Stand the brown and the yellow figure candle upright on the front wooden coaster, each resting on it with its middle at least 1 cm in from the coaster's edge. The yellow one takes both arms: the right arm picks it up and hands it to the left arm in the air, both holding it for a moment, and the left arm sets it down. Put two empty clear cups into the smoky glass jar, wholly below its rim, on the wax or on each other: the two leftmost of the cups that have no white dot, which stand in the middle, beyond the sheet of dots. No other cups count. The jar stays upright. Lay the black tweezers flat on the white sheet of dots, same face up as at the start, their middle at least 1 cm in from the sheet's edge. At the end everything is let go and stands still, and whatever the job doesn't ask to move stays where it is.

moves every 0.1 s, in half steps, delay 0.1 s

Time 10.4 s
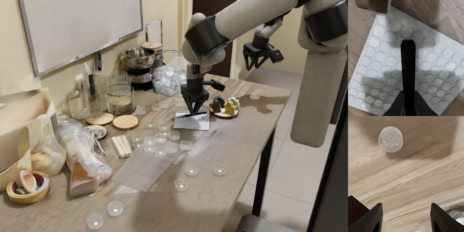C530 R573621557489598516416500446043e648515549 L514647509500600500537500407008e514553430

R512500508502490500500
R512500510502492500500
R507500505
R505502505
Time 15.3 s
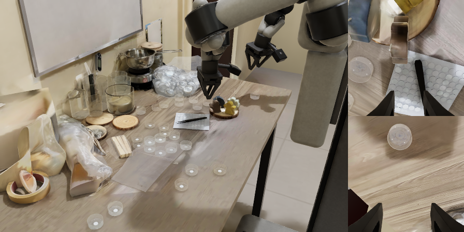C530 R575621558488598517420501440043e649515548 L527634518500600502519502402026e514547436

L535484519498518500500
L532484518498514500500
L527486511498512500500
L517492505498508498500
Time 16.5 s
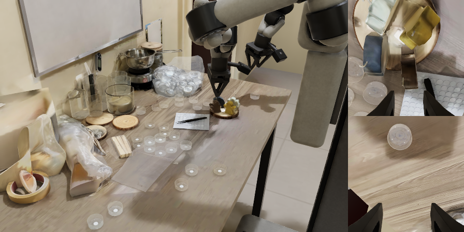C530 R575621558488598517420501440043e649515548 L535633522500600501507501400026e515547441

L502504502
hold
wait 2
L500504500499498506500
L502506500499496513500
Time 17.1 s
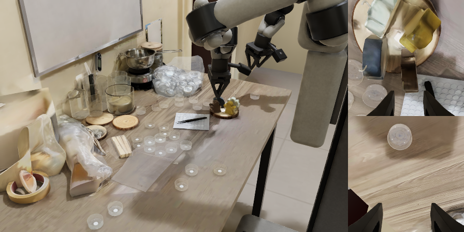C530 R575621558488598517420501440043e649515548 L536634522500600500507500400026e515548442

L506508499497492523500
L505506503498488531500
L507508505497490527500
L507512503496492519500
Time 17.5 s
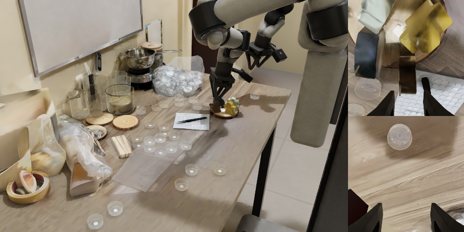C530 R575621558488598517420501440043e649515548 L535637522483599499515501401026e517548448

L498526500498496511500
L491538496
L495534495
L497522496
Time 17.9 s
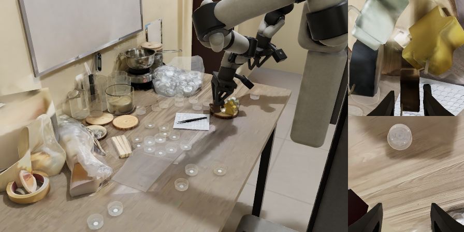C530 R575621558488598517420501440043e649515548 L535643522476597497518501402026e519551453

L503508504
L502502502
L502500502498500498483
L502500502498500498483
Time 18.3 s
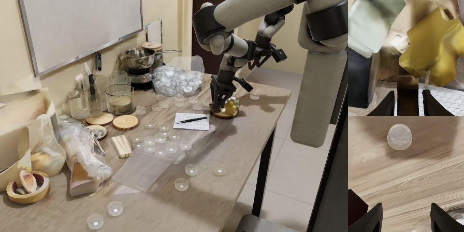C530 R575621558488598517420501440043e649515548 L534644522476597497518501402021e519552453

L502500500500500498493
L502500498500500500493
L504500497498500498493
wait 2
L502478498
L500456498
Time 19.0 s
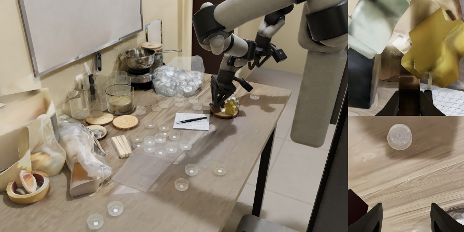C530 R575621558488598517420501440043e649515548 L534644522476597497518501402016e519552453

L481440498
L465436497
L440462486498496500490
L427484485
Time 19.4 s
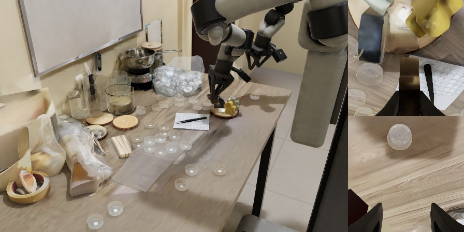C530 R575621558488598517420501440043e649515548 L530634522476597497517502402016e518546450

L425498483498494500490
L420496488500492502490
L420494490502494502490
L422496488
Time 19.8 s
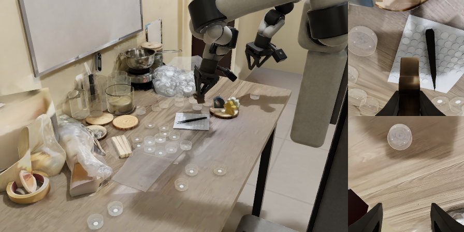C530 R575621558488598517420501440043e649515548 L517634519476597496519501402016e516543444

L447496493
L450494494500494500490
L441496494
L423494492
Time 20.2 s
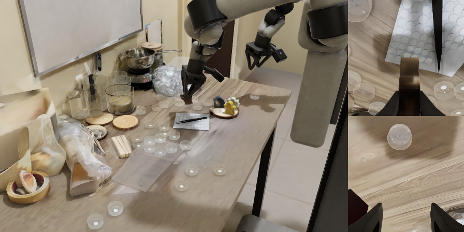C530 R575621558488598517420501440043e649515548 L506633518476597495520500402016e515542441

L446498487500494500490
L451498492
L441498494502496498490
L425496493502494500490
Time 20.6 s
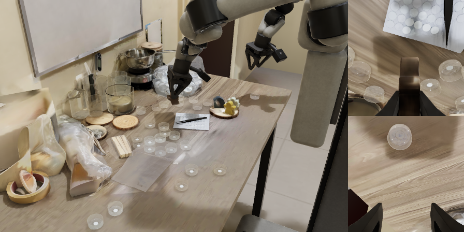C530 R575621558488598517420501440043e649515548 L494633516476597495522500402016e515542439

L451498490
L455500491
L443500493502498498490
L423496492502494500490
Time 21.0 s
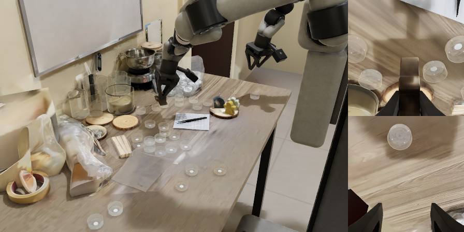C530 R575621558488598517420501440043e649515548 L483633514477597494524500403016e515543438

L452498494
L458500496
L449500502502500500490
L426496497
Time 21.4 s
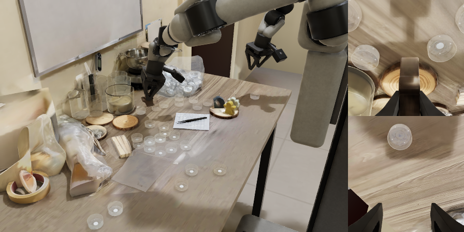C530 R575621558488598517420501440043e649515548 L471633513477597493526500403016e514544439

L452496494
L465504497
L464508505502500498490
L455506501
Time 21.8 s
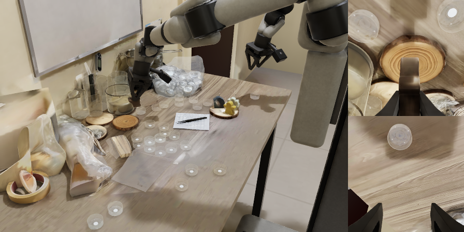C530 R575621558488598517420501440043e649515548 L460633511477597493528500404016e514546443

L464506495
L475506499
L491510508
L498514509
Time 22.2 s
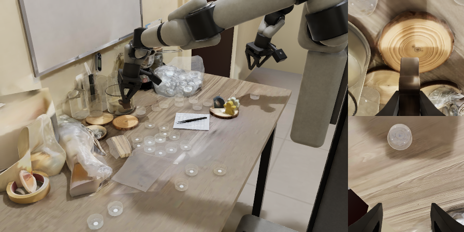C530 R575621558488598517420501440043e649515548 L453634509477597492529499404016e515548447

L501516506
L499512504
L499508504
L499508504
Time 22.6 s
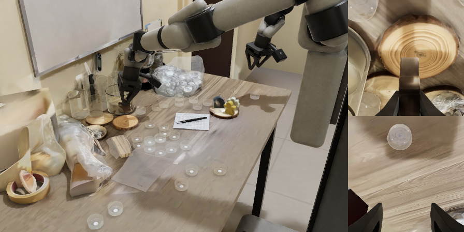C530 R575621558488598517420501440043e649515548 L453637510477597492529499404016e515550448

L499510504
L499508504
L499504504
L499500506
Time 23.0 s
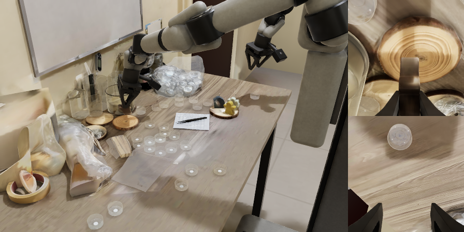C530 R575621558488598517420501440043e649515548 L452639510477597492529499404016e515551449

L499498504
L501498504
L501498504
hold
L503506504
L506514507
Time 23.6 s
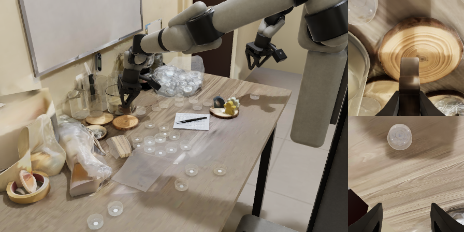C530 R575621558488598517420501440043e649515548 L452640510477597493529500404016e516552450

L508518507
L506514509
L501508506
L501506504
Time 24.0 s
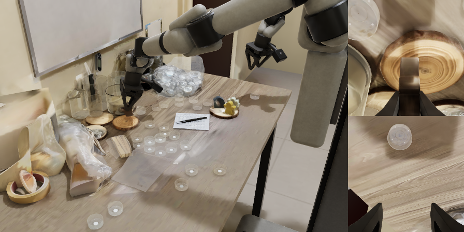C530 R575621558488598517420501440043e649515548 L454643511477597493528499404016e516553451

L499506504
L498508502
L500510502
L500506502
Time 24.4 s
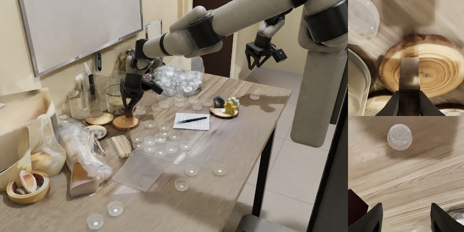C530 R575621558488598517420501440043e649515548 L454644511477597493529500404016e516554451

hold
L496496503502498502514
L496496503502498502512
L498498500502498500509
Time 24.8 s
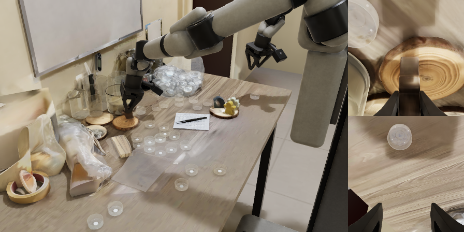C530 R575621558488598517420501440043e649515548 L454645511477597493529500404022e516555451

hold
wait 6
R490504480503496504500 L504476501
R480506461505492505500 L511454502
R471508439505488505493 L510442498
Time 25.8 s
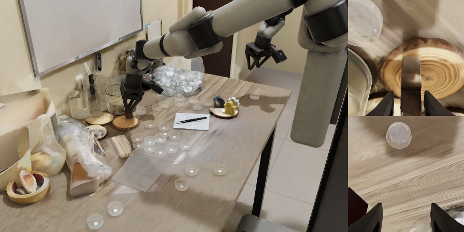C530 R574621557487597519420500440043e648515548 L455643512478597495530502405027e516554450

R464508434508486507493 L507440496498500500500
R468510435505486505500 L508452490
R470512435505488503500 L512464487500498490500
R466512434505488505500 L516470487504498479500
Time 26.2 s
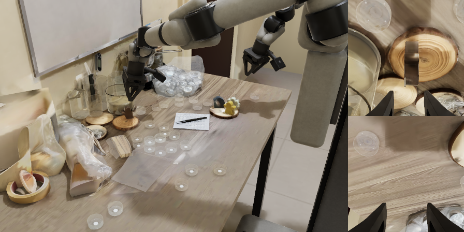C530 R568622545481596522425500434036e644517551 L458633513479598496530502405027e514548445

R466512425503486505500 L516470487505498476500
R467512429505486505495 L513470485506496478505
R466510427506486507495 L517470484505496476505
R468510427505484505500 L519470486505498476500
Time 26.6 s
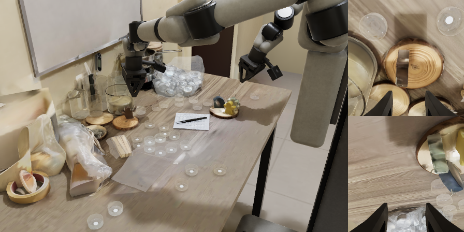C530 R561624533474593526430500428032e634521556 L461628511496600501533502406030e513546441

R468514427505484505500 L520470488507498476500
R464518428506484507500 L521470485507498474500
R473520432503486505500 L517474484505498476500
R482530461500492502500 L523474483507496474506
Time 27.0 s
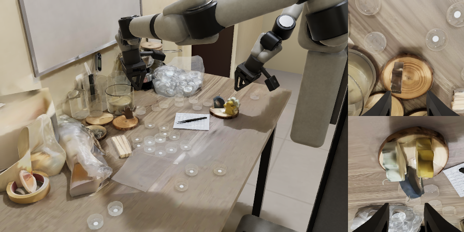C530 R554627520467590527437501422031e620527561 L466620510513599508535503406031e513544437

R487538488 L529474482508496470506
R489528498 L516480480504498479500
R492510493 L514484487503500483500
R491500496 L519486492504500481500
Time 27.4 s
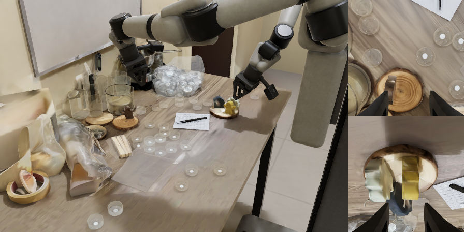C530 R553633517468591526439501421031e613533562 L470615507529595514537503407036e512544434

R494498499 L516486490505498483500
R494498499 L511490485501498487500e502488502
R494498499 L507492486500500490500e503486505
R494498499 L504492491498500492500
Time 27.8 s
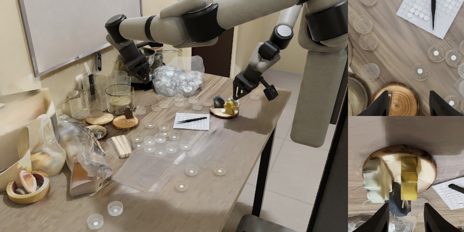C530 R553633517467591526439501421031e613533562 L473613506540590518539502408036e512544433

R494498499 L511486502502502491500
R496498499 L511486502503502493500
L510490498501502494500
L507492494501502494500e502488510
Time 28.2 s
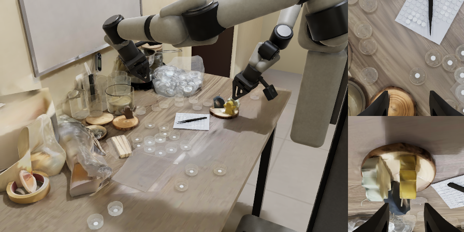C530 R552633517467591526439501421031e613533562 L474611506544588520540501408036e512544433

L503494495e502488510
L499498496
L505496503
L505496503
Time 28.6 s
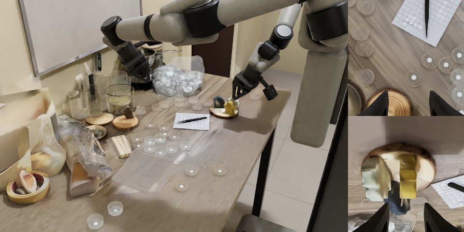C530 R552633517467591527439501421031e613533562 L474611504546586521540501408036e512543434

hold
hold
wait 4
R493518504500498500500
R485534507500496500500
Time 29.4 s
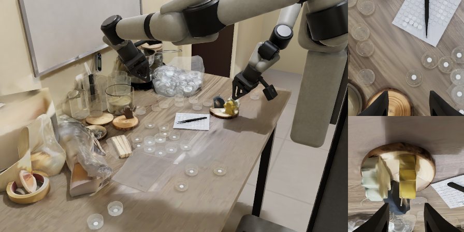C530 R552633517467591527439501421031e612534562 L474610504546587521540501408036e513542434

R487542507
R490540502
R494530501
R494520501 Le503490514
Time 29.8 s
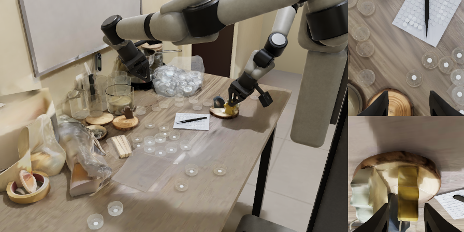C530 R549641519467590527440502420031e608539563 L474610504546587520540501408036e513542434

R496508499 Le503490514
R498502498 L495498503
R498500498498498500479 L495496503
R500500498498498500479 L495496503
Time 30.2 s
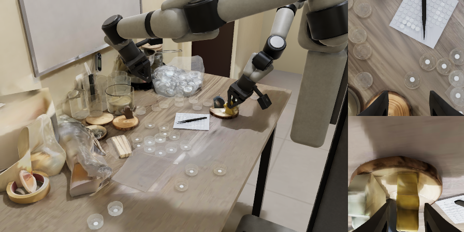C530 R549642519467591526440502420025e607540563 L475611504547586519538499408036e513541436

R500500500500500500490 L496496503
R502502502500500500492 L496496503
R502502502500500500492 L495498503
R502502502500500498492 L494498501
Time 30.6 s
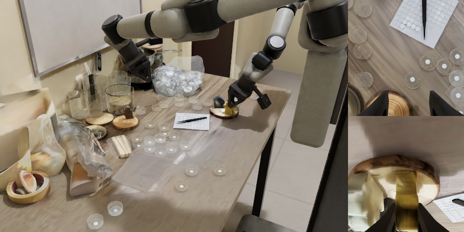C530 R548642519466590526441501419018e607540563 L475611504547586519539499408036e513541436

L496498501
L496498501
R502478502 L496498501
R502456502 L496498501
R486444501501494504490 L496498501
R474450503501490506490 L496498501
R454466497500480510490 L496498501
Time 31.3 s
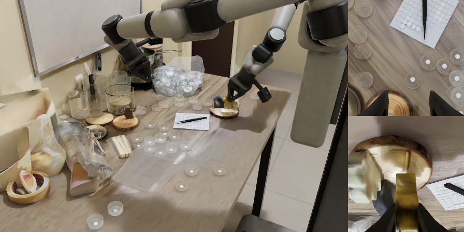C530 R546635518464590525444501417018e609535562 L475611505546586519539499408036e513541436

R437480493501470514490 L496498501
R430490496503466516490 L496498501e502492512
R426490489501464516490 Le502492512
R455492491502478510490
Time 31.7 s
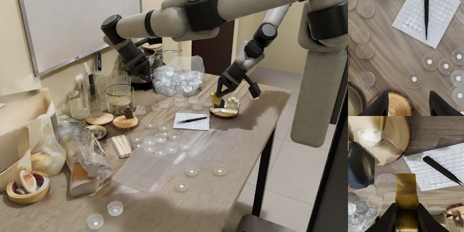C530 R534631518452586517462497408018e607532561 L474610504546586520539500408036e513540436

R456494493502478510490 L503498504
R442494488501468512490
R452492496502480510490
R455492491502478510490
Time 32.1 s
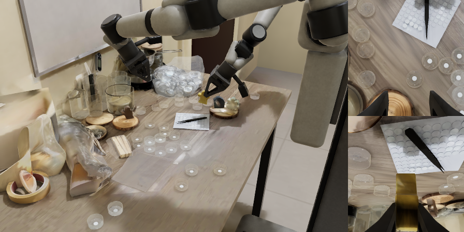C530 R523630516443582508479495402018e602533561 L474610505546586520539501408036e513540437

R442494486501468514490
R454494495502480510490 Le502494512
R459496490502478508490 Le502494512
R446496485501468512490
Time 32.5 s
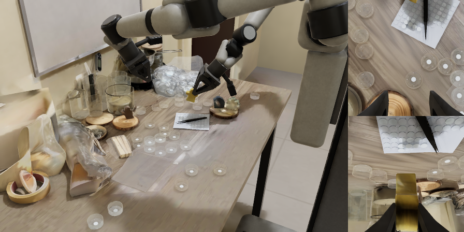C530 R513628515436577499495495400018e597533560 L475611504546586520539500408036e514539437

R454494495502480510490 L499498504
R457496491502478508490 L499498504
R446498485501468512490
R456496495500480510490
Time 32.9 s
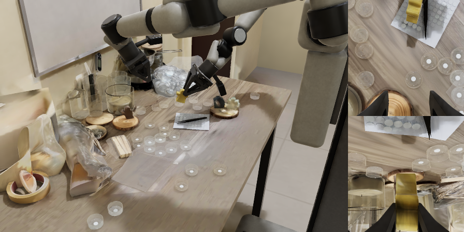C530 R503627513431572488514497401018e592535558 L475611505546587520539500408036e514539438

R461496488500480508490
R454498483500472510490
R460496492502480508490
R478498490501486504490 L509516502
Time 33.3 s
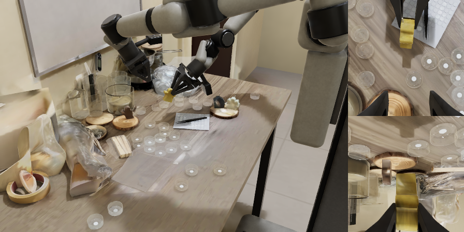C530 R493626512429566477530499404018e586538556 L475610505546586520539500408036e514539438

R483502489501486504490 L515528505e502504510
R481500496501490504490 L517534503e502504510
R489500496500494502490 L513520505
R497498495 L509514504
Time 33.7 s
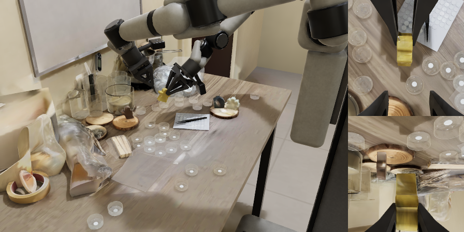C530 R489626511429565473537501407018e584539555 L477615506546586520539501408036e514539439

L508520500
L509522496
L510520498
L512520498
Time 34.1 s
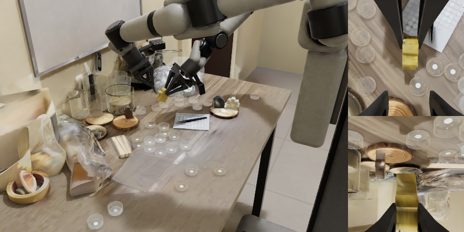C530 R489626511429565472537501407018e583539555 L477615507545586522540502408036e514540439

L510520498
L510520498
L512520498
L509516496
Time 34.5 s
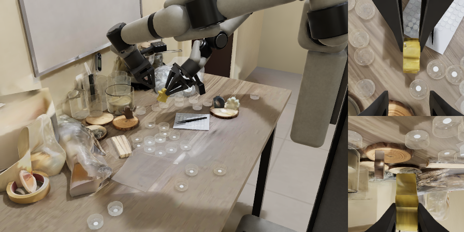C530 R489626511429565472538501407018e583539555 L478618507545586522540502408036e514540440

L507512494
L503510495
L503510495
L505510495
L505508495
L503508493
L503508493
L503510495
L503510495
L503508495
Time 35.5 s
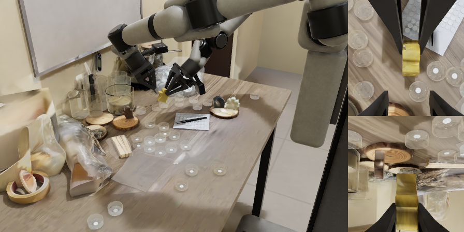C530 R489626511429565472538501407018e583539555 L479619507546586521540502408036e514541440

L503506495
L503506495
L503506495
L502506498
L502506498
L502504498
L501504496
L501504496
L502504498
L502504498
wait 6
L509516502
L515526505
L518528507
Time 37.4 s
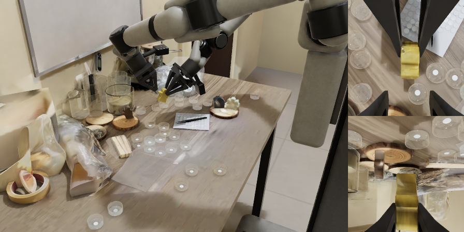C530 R489626511429565472538501407018e583539555 L480621508546587521540501408036e514541440

L516520507498500498495
L514516507500500500495
L514512509
L509512506
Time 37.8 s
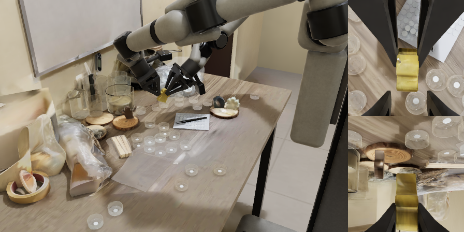C530 R489626511429565472538501407018e583539555 L483625508546587521540501408032e514543440

L505510505
L507508505
L507508505
L507508505
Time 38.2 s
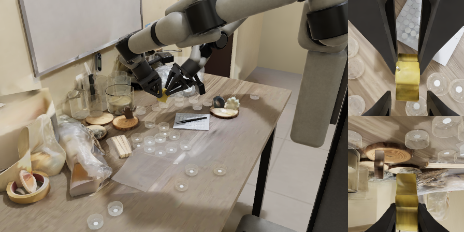C530 R489626511429565472538501407018e583539555 L484627509545587521540501408032e514543440

L505508505
L505506505500502500478
L503502504500502500478
L502500502500500498490
